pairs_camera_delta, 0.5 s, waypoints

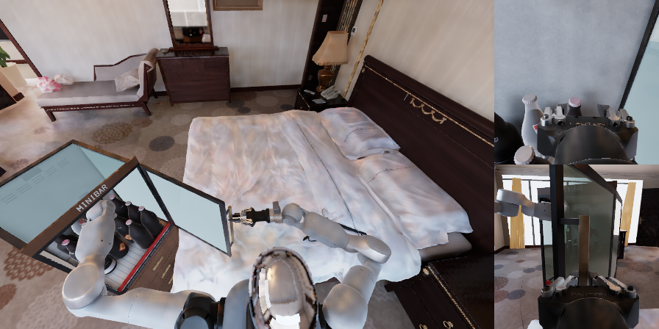R -81 260 921, -99 10 9, -1 -72 70, 17. L -855 209 1044, -72 1 69, 54 -61 57, 56. Camera 1261, 1 -70 -72

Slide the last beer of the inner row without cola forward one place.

R: position x=+2 y=-3 z=+2 rotation rx=+0.2 ry=+0.4 rz=+0.4 grip=-17 | L: position x=-16 y=+19 z=+8 rotation rx=-2.5 ry=+0.3 rz=-1.6 grip=+1
